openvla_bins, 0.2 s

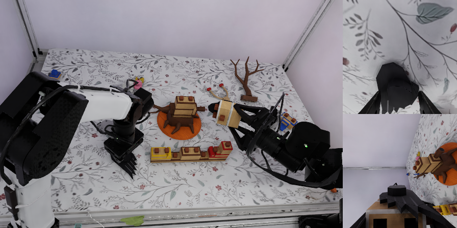R 175 9 655, -65 -55 52, -2 70 71, 74. L -148 126 749, -15 62 77, 61 -55 57, 52. Camera 699, 15 -62 -77

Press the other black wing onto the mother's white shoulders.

128 128 128 128 128 128 165 128 128 128 128 128 128 140
